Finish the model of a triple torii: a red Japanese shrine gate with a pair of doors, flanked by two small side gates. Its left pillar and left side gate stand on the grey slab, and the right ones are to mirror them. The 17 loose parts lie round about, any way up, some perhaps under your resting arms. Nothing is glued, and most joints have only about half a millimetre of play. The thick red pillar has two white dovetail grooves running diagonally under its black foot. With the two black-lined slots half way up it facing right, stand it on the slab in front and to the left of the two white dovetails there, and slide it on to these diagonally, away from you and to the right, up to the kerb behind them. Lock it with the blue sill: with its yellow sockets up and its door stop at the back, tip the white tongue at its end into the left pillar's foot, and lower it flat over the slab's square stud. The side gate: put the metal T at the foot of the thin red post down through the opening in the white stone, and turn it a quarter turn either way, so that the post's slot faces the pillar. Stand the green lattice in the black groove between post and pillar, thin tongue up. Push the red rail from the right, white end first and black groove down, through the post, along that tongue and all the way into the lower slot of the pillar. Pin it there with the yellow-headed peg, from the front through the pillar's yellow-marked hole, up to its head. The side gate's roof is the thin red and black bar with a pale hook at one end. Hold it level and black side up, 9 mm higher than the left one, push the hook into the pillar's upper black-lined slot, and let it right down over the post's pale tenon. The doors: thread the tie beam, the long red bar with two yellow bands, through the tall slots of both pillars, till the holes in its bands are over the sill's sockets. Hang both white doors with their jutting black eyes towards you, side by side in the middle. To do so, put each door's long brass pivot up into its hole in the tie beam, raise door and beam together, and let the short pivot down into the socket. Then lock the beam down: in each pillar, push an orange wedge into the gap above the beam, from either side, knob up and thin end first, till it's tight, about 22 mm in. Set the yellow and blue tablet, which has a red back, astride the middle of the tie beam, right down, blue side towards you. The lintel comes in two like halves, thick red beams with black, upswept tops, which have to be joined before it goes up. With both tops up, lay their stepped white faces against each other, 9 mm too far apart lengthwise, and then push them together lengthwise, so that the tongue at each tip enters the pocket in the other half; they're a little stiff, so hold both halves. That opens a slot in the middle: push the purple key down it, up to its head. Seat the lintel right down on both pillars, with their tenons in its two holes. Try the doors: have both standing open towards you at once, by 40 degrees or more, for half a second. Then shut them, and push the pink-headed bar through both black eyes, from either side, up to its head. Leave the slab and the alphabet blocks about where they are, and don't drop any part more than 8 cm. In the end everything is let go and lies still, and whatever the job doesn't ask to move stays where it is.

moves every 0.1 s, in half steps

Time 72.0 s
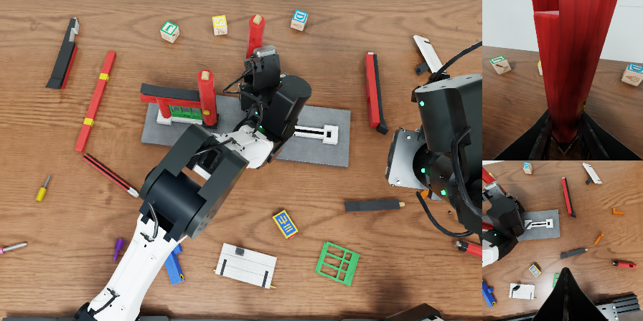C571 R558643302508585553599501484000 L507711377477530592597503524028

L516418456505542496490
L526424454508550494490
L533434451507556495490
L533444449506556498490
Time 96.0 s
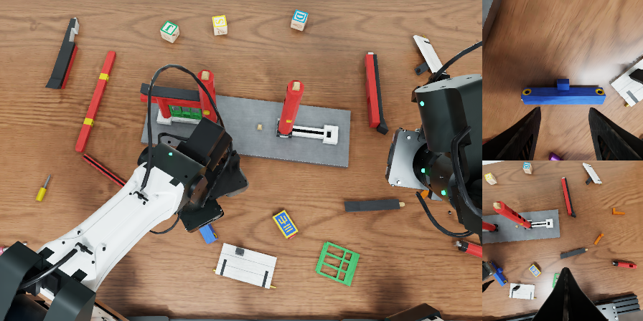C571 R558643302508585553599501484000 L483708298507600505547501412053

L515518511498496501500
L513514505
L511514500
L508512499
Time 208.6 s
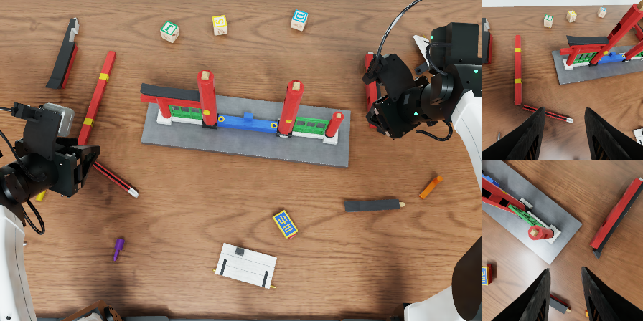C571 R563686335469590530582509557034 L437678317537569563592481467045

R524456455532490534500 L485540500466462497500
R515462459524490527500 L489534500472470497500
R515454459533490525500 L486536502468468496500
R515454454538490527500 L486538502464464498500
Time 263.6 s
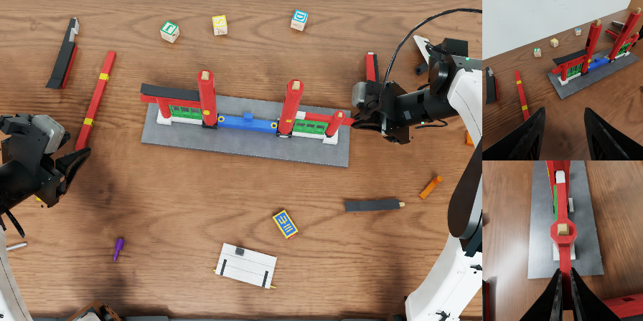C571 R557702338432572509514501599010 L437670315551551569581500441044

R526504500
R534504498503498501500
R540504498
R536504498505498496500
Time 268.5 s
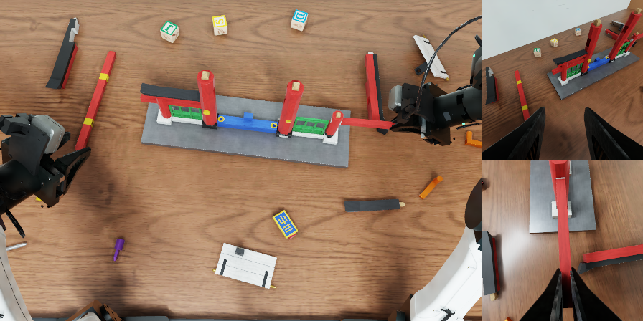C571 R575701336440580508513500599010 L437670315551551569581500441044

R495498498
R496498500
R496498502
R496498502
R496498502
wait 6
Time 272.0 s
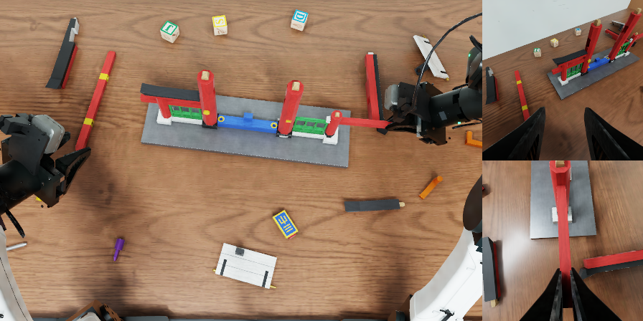C571 R573700336439579508513500599010 L437670315551551569581500441044

R485504500499500507500
R481504502499500507500
R478504501499500507500
R478504501501498506500
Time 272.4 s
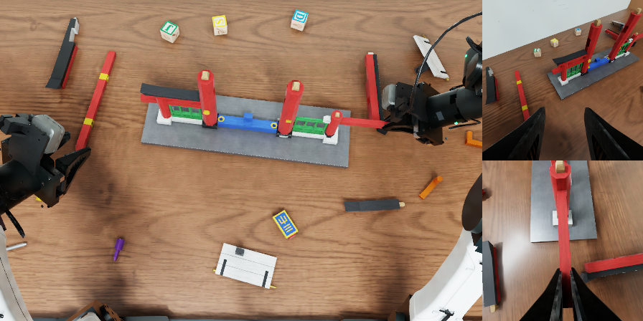C571 R571701336438578508513500599010 L437670315551551569581500441044

R481504502
R486504502
R487502501
R489502500
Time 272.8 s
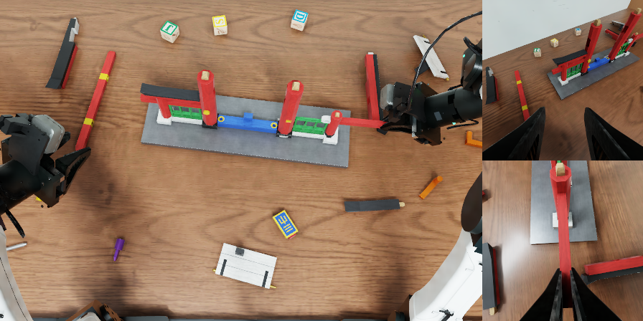C571 R570701337438578508513500599010 L437670315551551569581500441044

R489502500
R489502500
R489502500
R489504500
R491502499
R493502499
R496502500
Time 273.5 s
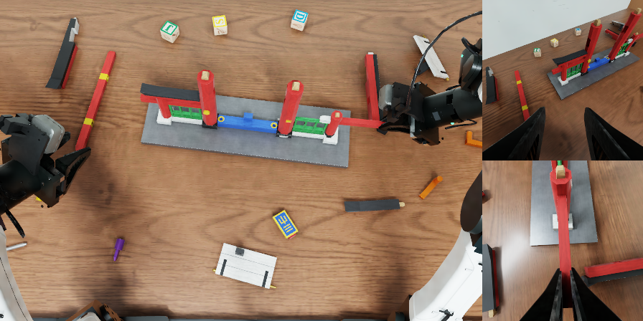C571 R569701337437577508513500599010 L437670315551551569581500441044

R496502500
R496502500
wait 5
R495500504
R492498506501500502500
R485500506
R479502507502500504500
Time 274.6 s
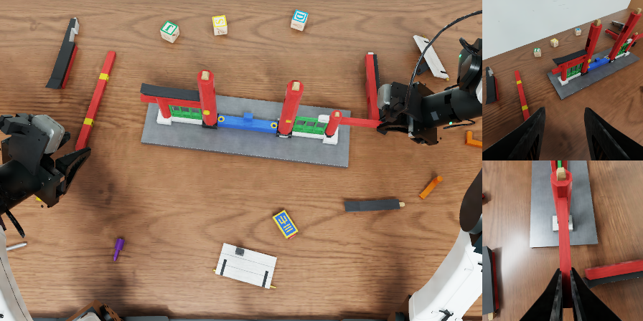C571 R568701337437577508513500599010 L437670315551551569581500441044

R474502505501500506500
R479502502
R486500504
R489500505
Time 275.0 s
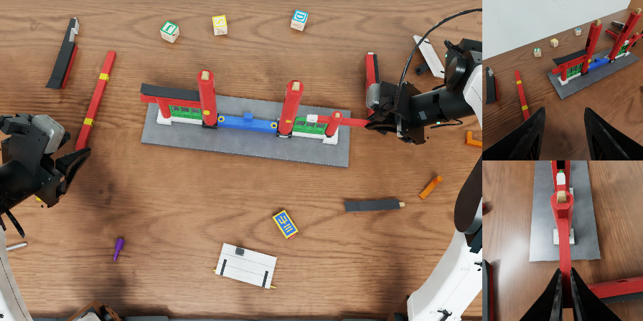C571 R563702338433574508512500599010 L437670315551551569581500441044

R493500503
R490500502499502498500
R493498505
R500498504499504494500
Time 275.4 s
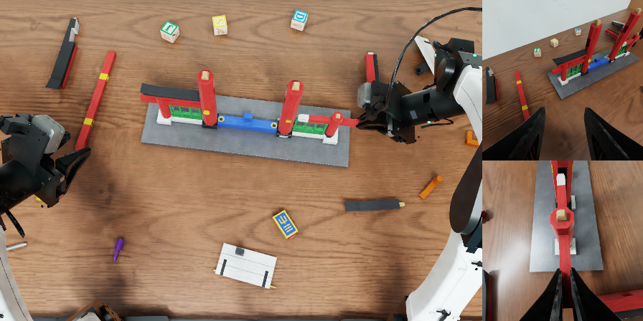C571 R558702338432573507511501599010 L437670315551551569581500441044

R506498504501504493500
R506498504501504493500
R508498503501504493500
R509498505502504490500
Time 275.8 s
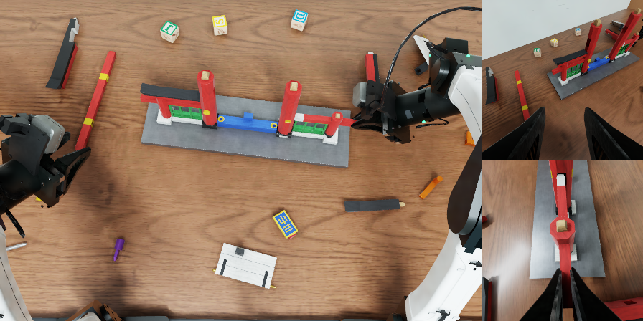C571 R556702338431572506511502599010 L437670315551551569581500441044

R508498503502504490500
R511498504502504490500
R517498504502504488500
R519498503502504488500
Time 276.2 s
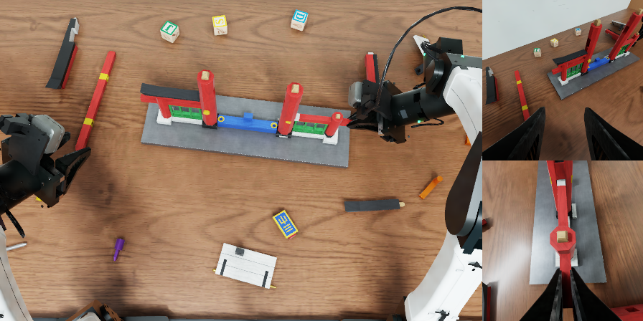C571 R554702338430571506511502599010 L437670315551551569581500441044

R521498504502504488500
R521498504504504489500
R521498504504504489500
R521498504502504488500
R521498504502502488500
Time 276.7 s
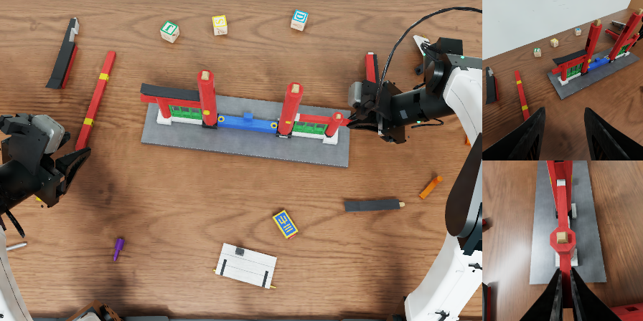C571 R554702338431572507512502599010 L437670315551551569581500441044

R519498505502502490500
R519498505502502490500
R517498504503502492500
R515498504503502492500
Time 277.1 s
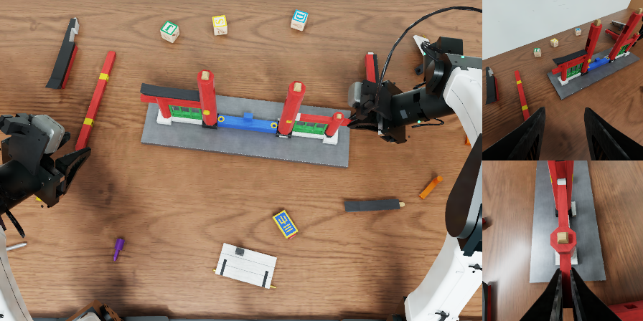C571 R555702338432573507512501599010 L437670315551551569581500441044

R512498503502500495500
R510498502
R510498502
R508498503
R508498503
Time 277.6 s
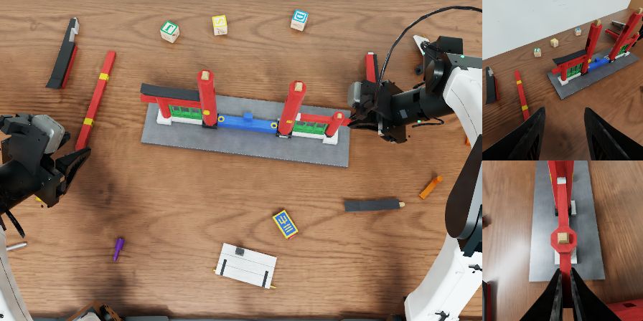C571 R555702338433574507512501599010 L437670315551551569581500441044

R508498503
R507498501
R507498501
R505498502
R505498502
R505498502
R505498502
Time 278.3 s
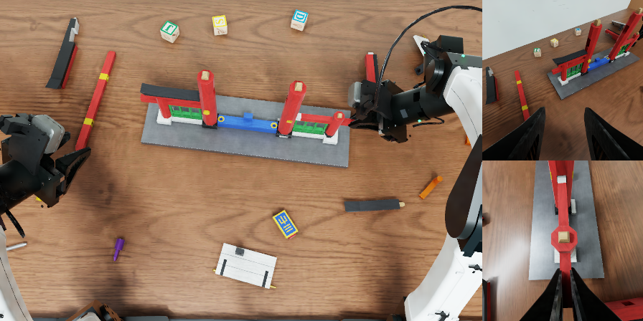C571 R555702338434575507511501599010 L437670315551551569581500441044

R503498503
R503498503
R503498503
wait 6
R496496502
R490496502
R486496504
R483496505
R480496504
R476496504
R472496505
R469496504
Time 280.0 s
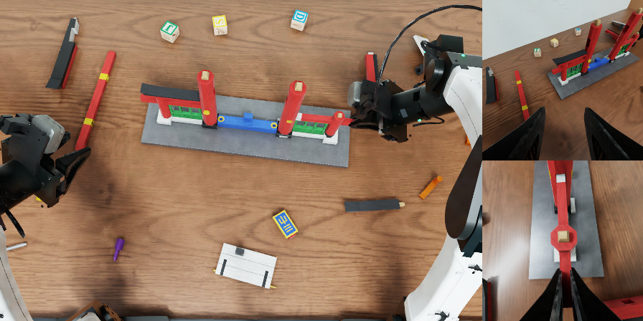C571 R555702338435575507512501599010 L437670315551551569581500441044

R468496503
R468496503
R468496503
R468496503
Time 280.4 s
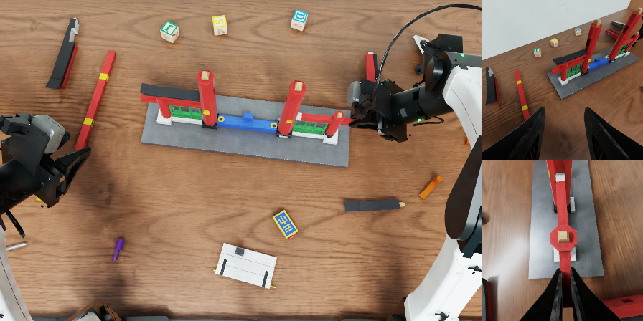C571 R555702339435576507513501599010 L437670315551551569581500441044

R468496503
R474496500
R478498499
R480498498499498507500
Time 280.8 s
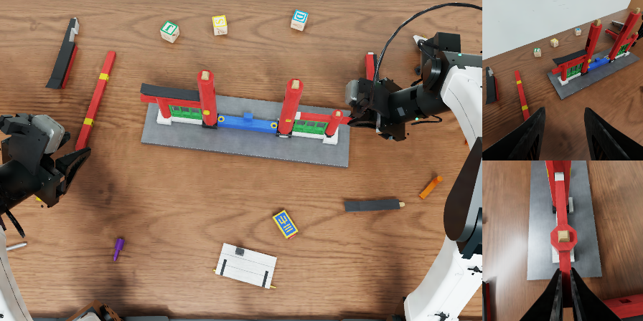C571 R555702339436577508513501599010 L437670315551551569581500441044

R480496498499498507500
R481496497499498507500
R483498496499498507500
R486496497501498506500
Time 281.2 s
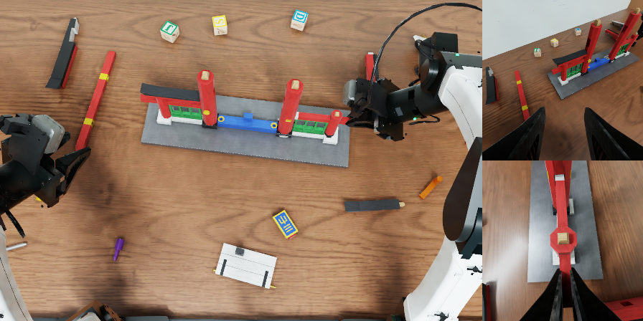C571 R554702339436577508513501599010 L437670315551551569581500441044

R488496498501498506500
R495496498
R497496497
R497498497
